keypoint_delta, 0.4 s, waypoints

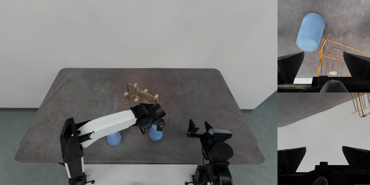R 296 625 318, -6 11 99, -94 -35 -2, 88. L 53 679 341, 16 91 39, -97 7 24, 87. Camera 823, 0 78 63, 100 0 0

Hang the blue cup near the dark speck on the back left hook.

L558505518483509471479523456
